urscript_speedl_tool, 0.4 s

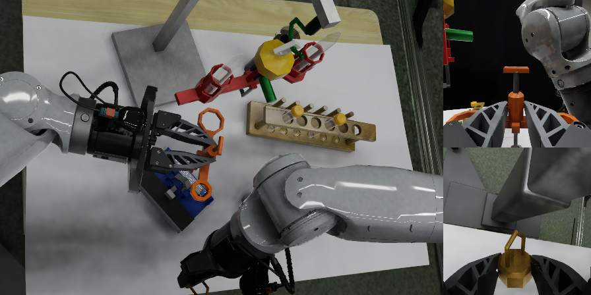R 274 818 24, -22 90 -37, -91 -33 -26, 34. L 249 692 190, 99 -8 -14, -14 0 -99, 16. Camera 924, 35 90 26, 93 -37 0

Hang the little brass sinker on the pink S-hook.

speedl(in_tool([0.006, -0.043, -0.025, -0.24, 0.22, 0.66]), a=5) # right
rq_move(255) # right
speedl(in_tool([0.000, 0.000, 0.000, 0.00, 0.00, 0.00]), a=5) # left
rq_move(255) # left
